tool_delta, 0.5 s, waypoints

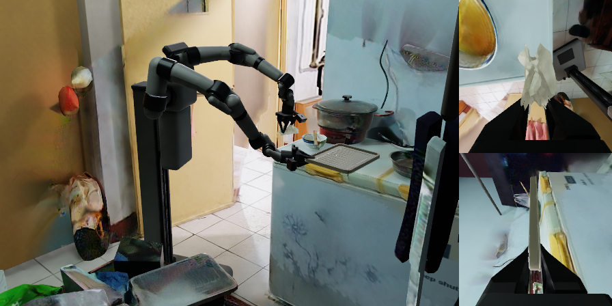R 352 665 1739, 99 6 -11, -6 100 0, 14. L 271 630 2048, -8 100 5, -76 -3 -65, 24. Camera 726, 0 34 94, 100 0 0

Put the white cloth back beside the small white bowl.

R415535539498499501486 L503498564503492498476
